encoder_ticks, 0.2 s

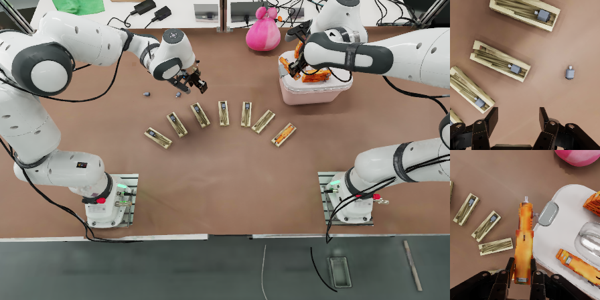R joints 8 -17 19 -140 11 133 -12, 428 -286 270, 12 11 -99, 54 -84 -3, 24. L joints -5 19 -35 -125 20 151 164, 467 138 126, 12 -13 -98, 62 78 -2, 62. Camera -233 21 1052, 38 -1 -93, -2 -100 0
2137,1851,2270,456,2171,3565,1911,24,1994,2268,1651,628,2280,3764,3910,62

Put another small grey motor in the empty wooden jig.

2053,1846,2336,463,2101,3549,2289,0,2196,2333,1534,656,2366,3655,3933,62
